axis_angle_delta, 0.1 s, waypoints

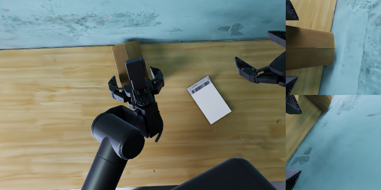R 372 -323 204, 79 23 -57, 28 -96 0, 108. L 460 -27 41, 70 -9 -71, -12 -99 0, 108. Camera 168 57 1073, 20 -8 -98, -37 -93 0

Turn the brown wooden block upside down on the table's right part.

left position: 0.5 0.0 -0.4; rotation: -0.18 -0.67 0.72 0.1
